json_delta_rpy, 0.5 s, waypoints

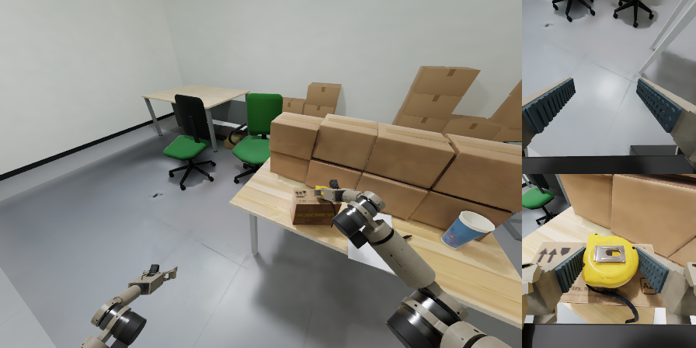R 704 -280 174, 78 3 -62, 3 -100 0, 60. L 511 428 -129, 68 -1 -74, 1 -100 2, 76. Base. Camera 166 -2 686, 79 0 -61, -1 -100 0

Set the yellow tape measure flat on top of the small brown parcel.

{"right": {"position": {"x": 0.2, "y": -0.2, "z": -4.9}, "rotation": {"roll": 0.0, "pitch": 0.0, "yaw": -0.1}, "grip": 0.25}, "left": {"position": {"x": 0.4, "y": -0.1, "z": 0.4}}}
